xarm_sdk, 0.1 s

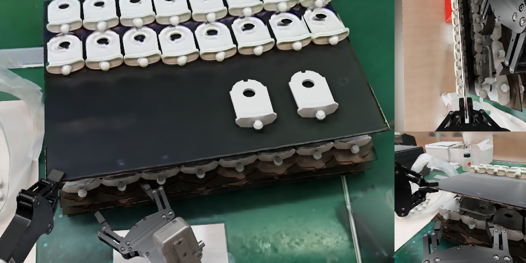R 386 113 102, 84 53 -11, 53 -85 0, 70. L 420 201 140, 86 -47 -17, -20 0 -98, 4. Camera 118 40 905, 42 -5 -91, -11 -99 0
right.set_servo_cartesian([386.1, 112.8, 101.9, -177.8, -83.7, 30.1])
right.set_gripper_position(843)
left.set_servo_cartesian([420.4, 201.1, 140.4, -100.0, -5.5, -117.7])
left.set_gripper_position(47)

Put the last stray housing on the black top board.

right.set_servo_cartesian([389.8, 119.5, 103.7, -181.2, -84.2, 34.5])
right.set_gripper_position(847)
left.set_servo_cartesian([420.4, 201.2, 140.2, -100.0, -5.5, -117.7])
left.set_gripper_position(0)
